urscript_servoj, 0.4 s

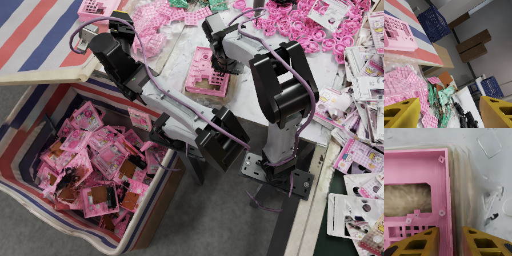R joints 47 101 67 -41 11 37, 272 88 58, 31 5 -95, 16 -99 0, 18. L joints 73 37 30 0 38 -56, 172 381 276, 82 57 -10, 35 -36 87, 55. Camera -226 -91 863, 30 24 -92, 39 -91 -12
servoj([0.8266, 1.7687, 1.1761, -0.7231, 0.1997, 0.6453]) # right
rq_move(205) # right
servoj([1.2809, 0.6374, 0.5164, -0.0078, 0.6718, -0.9718]) # left
rq_move(108) # left

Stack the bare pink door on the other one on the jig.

servoj([0.8340, 1.4242, 1.1541, -1.0208, 0.2273, 0.6441]) # right
rq_move(161) # right
rq_move(107) # left
